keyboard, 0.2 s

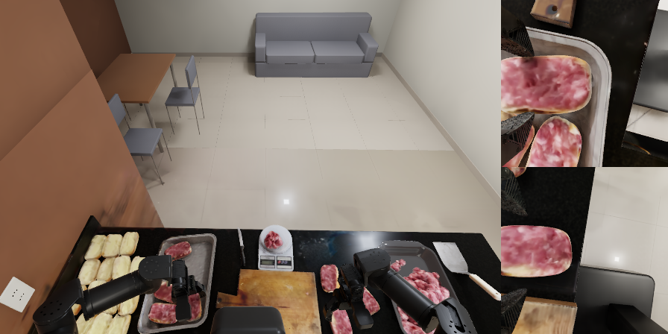R 337 1130 285, 4 97 -26, -99 0 -12, 88. L -255 1140 367, 1 100 1, -98 1 -22, 69. Camera 1188, -1 71 70, 100 1 0

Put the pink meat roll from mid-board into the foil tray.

L> f10 x4
